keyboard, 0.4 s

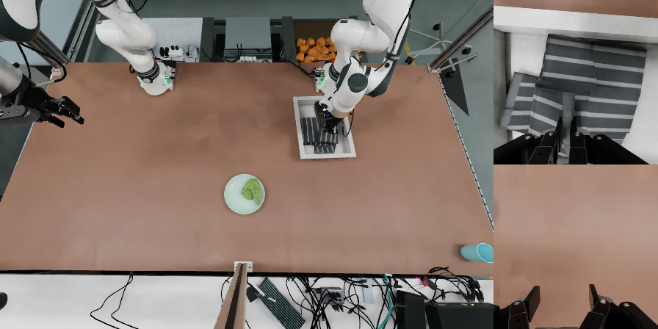R -556 582 342, 9 100 -2, -99 8 -12, 63. L 400 958 521, 3 100 2, -10 -1 99, 12. Camera 1055, -1 95 33, 100 1 0

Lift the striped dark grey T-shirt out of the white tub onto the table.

R> d35 f5 w16 k2 q10 l6 x1 L> a10 r57 e1 x12
